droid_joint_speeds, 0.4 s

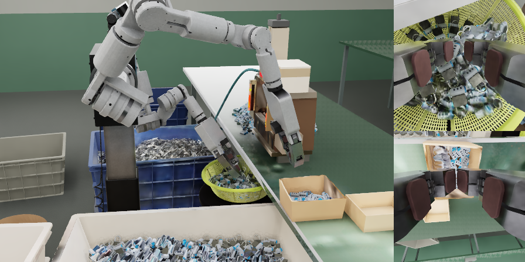R joints 57 64 -63 -83 -39 -56 21, 595 -517 177, 34 8 -94, -1 100 8, 17. L joints -103 -104 165 -107 16 94 -46, 510 -75 -70, 51 -37 -77, -50 -86 8, 31. Camera 84 -1769 769, 13 93 -34, 99 -14 0

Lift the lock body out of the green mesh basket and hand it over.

[0.00, 0.00, 0.00, 0.00, 0.00, 0.00, 0.00, 0.84, 0.19, 0.02, -0.01, 0.01, 0.24, -0.21, 0.20, 0.64]
